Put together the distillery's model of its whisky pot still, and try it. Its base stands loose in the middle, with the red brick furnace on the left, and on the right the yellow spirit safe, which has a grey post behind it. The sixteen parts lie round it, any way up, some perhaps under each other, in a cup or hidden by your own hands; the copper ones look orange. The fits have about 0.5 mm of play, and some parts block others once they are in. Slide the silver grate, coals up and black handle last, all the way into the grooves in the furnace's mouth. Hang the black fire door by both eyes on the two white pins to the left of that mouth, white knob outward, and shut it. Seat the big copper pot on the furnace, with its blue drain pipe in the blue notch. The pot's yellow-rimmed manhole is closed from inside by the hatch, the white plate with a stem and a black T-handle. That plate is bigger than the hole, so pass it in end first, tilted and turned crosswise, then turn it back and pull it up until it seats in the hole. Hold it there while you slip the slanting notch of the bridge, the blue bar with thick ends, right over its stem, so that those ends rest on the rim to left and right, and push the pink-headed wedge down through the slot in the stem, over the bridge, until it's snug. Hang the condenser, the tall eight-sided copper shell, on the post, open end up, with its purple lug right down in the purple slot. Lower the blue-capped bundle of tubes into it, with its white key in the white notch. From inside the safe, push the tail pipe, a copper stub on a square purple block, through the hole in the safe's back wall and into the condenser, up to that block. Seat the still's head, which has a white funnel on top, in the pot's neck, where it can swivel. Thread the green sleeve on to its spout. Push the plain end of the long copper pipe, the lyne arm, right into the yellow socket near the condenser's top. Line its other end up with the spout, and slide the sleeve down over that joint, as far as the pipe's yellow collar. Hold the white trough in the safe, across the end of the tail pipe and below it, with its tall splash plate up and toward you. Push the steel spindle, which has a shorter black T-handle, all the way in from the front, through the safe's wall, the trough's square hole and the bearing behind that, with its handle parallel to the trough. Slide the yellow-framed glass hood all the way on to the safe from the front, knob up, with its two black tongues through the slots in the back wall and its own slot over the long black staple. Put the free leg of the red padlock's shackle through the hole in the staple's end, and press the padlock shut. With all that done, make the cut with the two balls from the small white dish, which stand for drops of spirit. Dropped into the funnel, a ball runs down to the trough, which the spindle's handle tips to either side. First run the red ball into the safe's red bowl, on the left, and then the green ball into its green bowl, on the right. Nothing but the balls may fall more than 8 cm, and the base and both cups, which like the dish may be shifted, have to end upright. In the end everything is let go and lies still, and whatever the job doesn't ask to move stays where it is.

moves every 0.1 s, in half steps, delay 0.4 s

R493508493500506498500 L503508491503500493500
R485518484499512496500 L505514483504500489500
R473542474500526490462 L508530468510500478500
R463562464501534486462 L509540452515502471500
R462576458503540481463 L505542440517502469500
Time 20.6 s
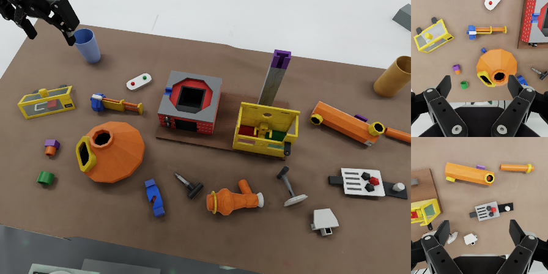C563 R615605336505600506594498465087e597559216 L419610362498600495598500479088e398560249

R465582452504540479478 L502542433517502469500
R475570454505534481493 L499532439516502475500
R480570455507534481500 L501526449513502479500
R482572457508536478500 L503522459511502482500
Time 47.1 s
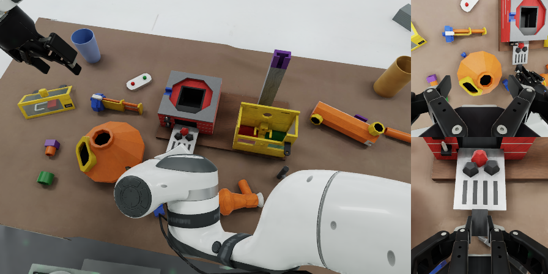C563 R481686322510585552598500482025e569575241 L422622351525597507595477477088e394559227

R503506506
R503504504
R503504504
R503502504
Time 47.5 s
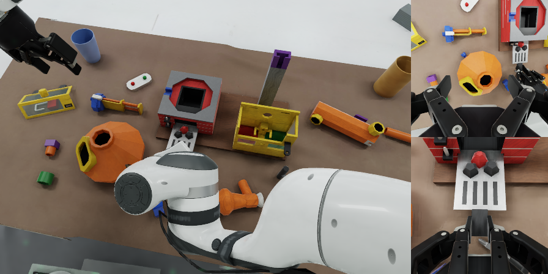C563 R481685323510585552598500482025e569575241 L422622351525597507595477477088e394559227

R503502504
R501504506
R501506504
R501506506
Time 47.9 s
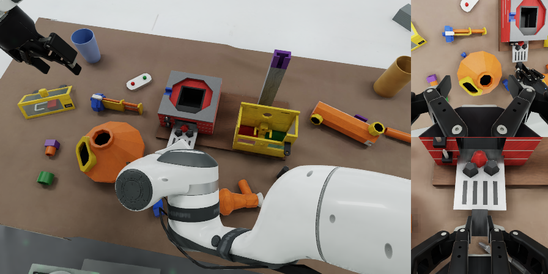C563 R481685325510585552598500482025e569576242 L422622351525597507595477477088e394559227

R501504504
R500504502
R498506500
R498504502
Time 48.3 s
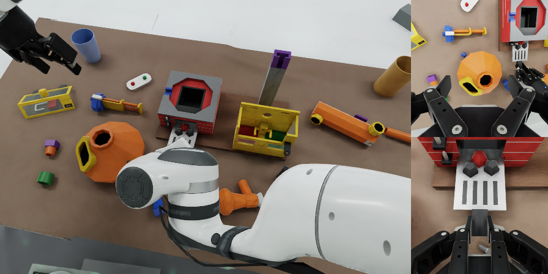C563 R481685326510585552598500482025e569576242 L422622351525597507595477477088e394559227

R496504503
R497504505
R499502504
R499502504
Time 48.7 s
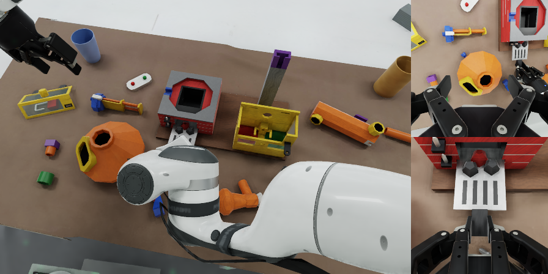C563 R481686327510585552598500481025e568577243 L422622351525597507595477477088e394559227

R499500506
R499500506
R499500506
R499500508
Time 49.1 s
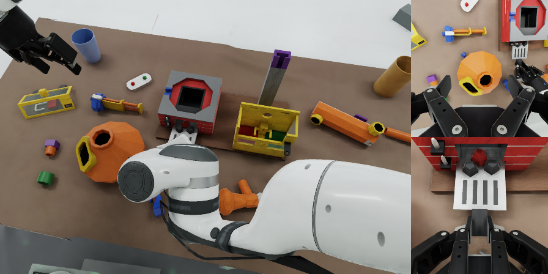C563 R482686328510585551598500481025e568578244 L422622351525597507595477477088e394559227

R499500508
R499500508
R501500508
R501500508
R501500506
R501500506
R501500506
R501500504
R503500504
R503500504
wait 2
R502500502
R502500498
R500500498
R500500500
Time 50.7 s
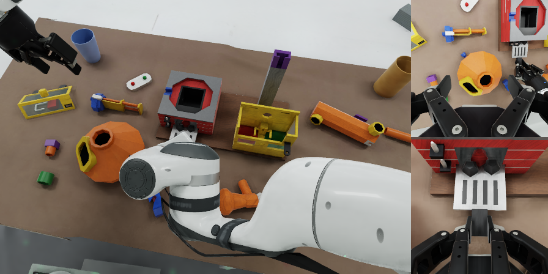C563 R482686330510585552598500482025e568578244 L422622351525597507595477477088e394559227

R498500502
R498500502
hold
R498500500
